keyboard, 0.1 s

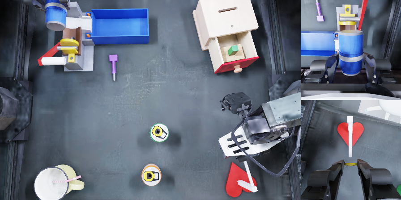R 239 619 -30, 10 94 -33, -96 0 -29, 24. L -253 568 355, 0 100 1, -100 0 -4, 51. Camera 744, 0 98 18, 100 0 0

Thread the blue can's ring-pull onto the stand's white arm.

R> x24 L> f3 x41
